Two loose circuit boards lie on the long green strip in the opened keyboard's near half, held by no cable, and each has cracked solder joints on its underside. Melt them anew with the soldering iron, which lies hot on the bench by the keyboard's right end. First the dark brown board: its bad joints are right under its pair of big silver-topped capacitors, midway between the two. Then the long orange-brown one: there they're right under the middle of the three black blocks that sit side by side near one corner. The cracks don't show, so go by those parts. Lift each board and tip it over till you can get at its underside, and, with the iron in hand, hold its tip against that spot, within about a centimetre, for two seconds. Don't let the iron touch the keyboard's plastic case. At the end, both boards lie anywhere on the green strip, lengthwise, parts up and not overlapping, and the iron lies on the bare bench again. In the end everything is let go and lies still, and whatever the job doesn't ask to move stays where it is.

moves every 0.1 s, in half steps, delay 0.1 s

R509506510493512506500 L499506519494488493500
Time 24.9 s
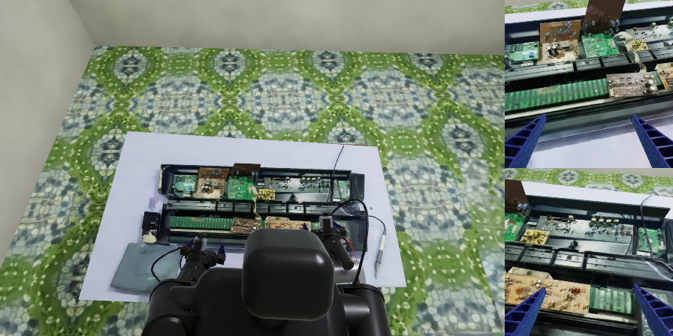C563 R569781333490560579599498513104e578735214 L461779312516558580598502479104e442717196

R516514518487526514500 L498514538487476489500
R518514526488530516495 L499512548486472487500
R517516524487530514495e502520549 L501510548486472487500e535560556
R517516522485530515495e517516551 L502512543486472487495e524554560
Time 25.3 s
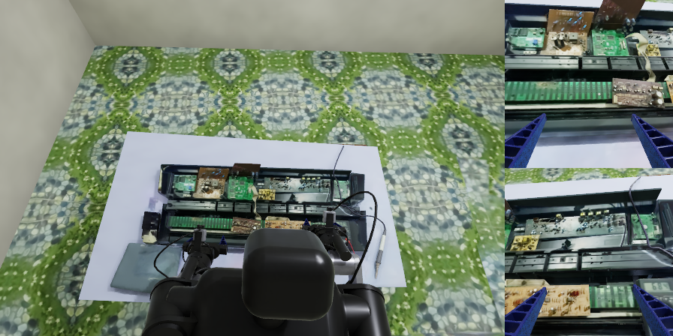C563 R572784337498566575600508495101e573739220 L460782319508565576600493496104e451726202

R506508513492514507500e507510531 L506506527493486492495e504530536
R506508513494516508500 L507508523491484492500
R508508506493514506500e495506520 L501508512493488496500e496520528
R505508509492518509500e502508529 L509506523493484492500e497524540
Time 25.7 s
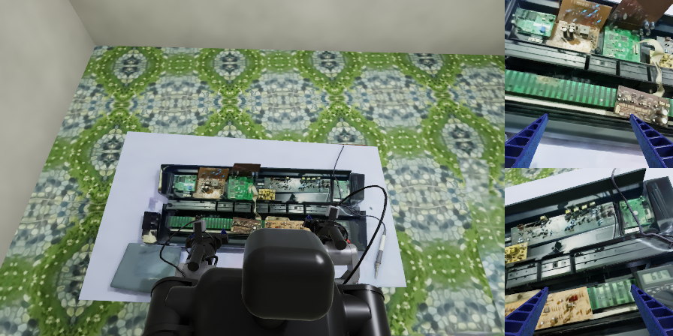C563 R574786339504571570597514480098e573741228 L461784325502570571598486511099e454734211

R504508505493512506500e501504518 L501508512493490496500e489516528
R500510508493516510500 L511506522491486492500
R504514505489526513495 L508514521487476489500
R504514507487530514495e503508545 L516514527485472485500e513530565
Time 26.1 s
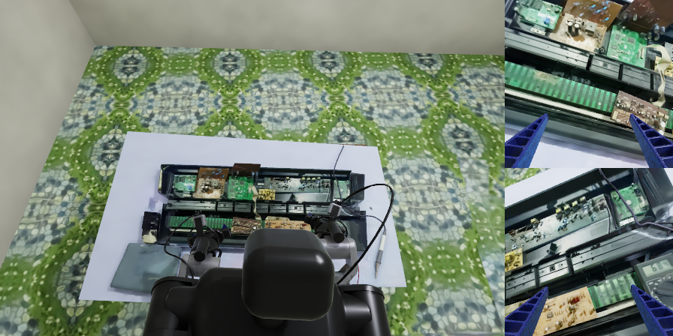C563 R575788340508576565592519467097e573743233 L462786328498575566596482523099e454738219

R499516504485530515495e515506546 L517516522484472488495e493526569
R499516504485528515500 L519514522485474490495
R490516501486528517500 L526514519486474487495
R493516498485530515500e503502539 L527514515486474487500e494514566
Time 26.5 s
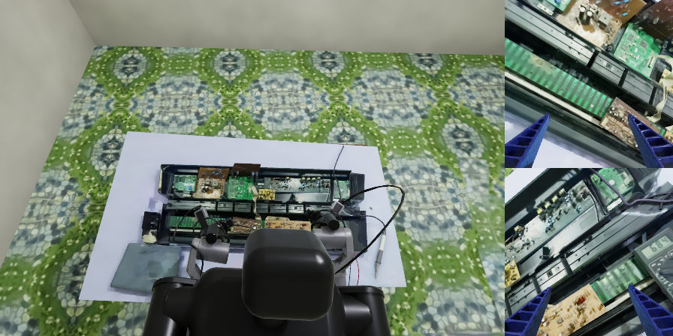C563 R575791340512583554580524445092e571744242 L465790332492582556586477545094e457743232

R489516497485530515500e513500538 L529516513484474488500e492512567
R486516496485528515500 L529516513484474488500
R479518493486528517494 L536516508484474488500
R479516493485530515494e499498532 L537516506484472488500e500502558
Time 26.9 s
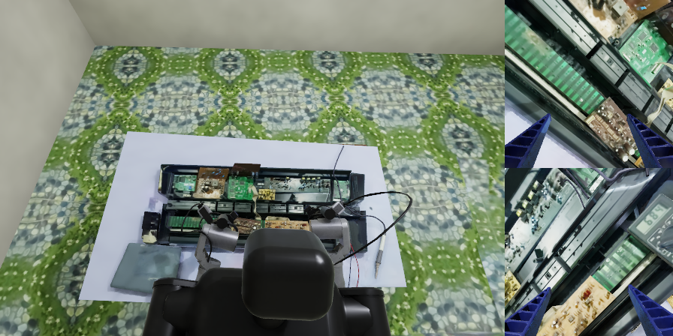C563 R573795339513590542563526427090e570744249 L471793334490589544572476565093e457745245

R476516490485530515494e509498531 L541514505486474487495e496500559
R473516491487528514500 L540514503486476487495
R468518489485528515500 L546516499484474488495
R480510495492516509500e512496519 L529510500490484493500e500496535
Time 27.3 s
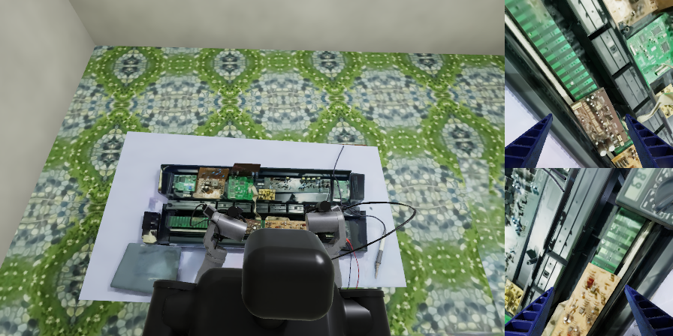C563 R567798337511595530542523412084e569744255 L479796334491594532555477581088e459745255

R482510495492518509500e522496519 L529510500490486493500e496494537
R472514489487524512495 L539514497487476489500
R457516489486528517500 L552514500484474488500
R476510495492518509495e509496516 L532510497490486493500e501492531
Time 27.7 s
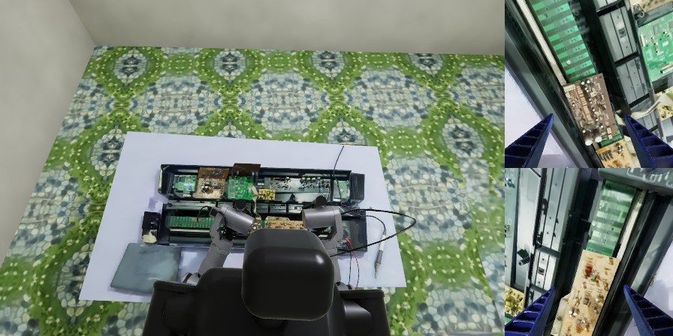C563 R562801335507597521524519405081e569743259 L487799334494597523540481590086e460744263

R495504497e523498508 L506502500e485496519
R488506495495508504500 L516506497495490497500
R482504497495508506500e496498509 L518506499495490497500e497494520
R480506497494512508500 L526506497493490496500e497492526
